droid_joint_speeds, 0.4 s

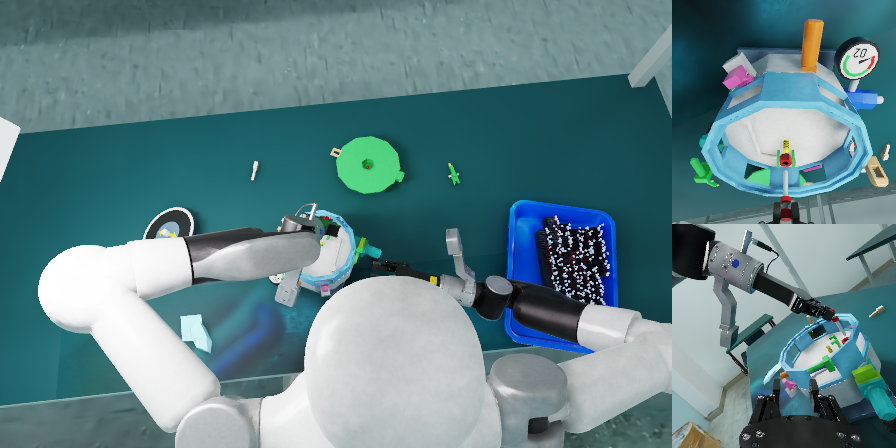R joints 41 70 -92 -111 87 -23 34, 301 -55 179, 32 95 1, 78 -26 -57, 34. L joints -108 37 116 -116 41 -20 -50, 427 52 191, 46 -22 -86, 44 90 0, 12. Camera 8 51 1260, 36 -2 -93, -9 -100 -1

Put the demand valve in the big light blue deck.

[0.00, 0.00, 0.00, 0.00, 0.00, 0.00, 0.00, 0.51, 0.03, -0.04, 0.01, 0.05, -0.02, -0.02, 0.01, 1.00]
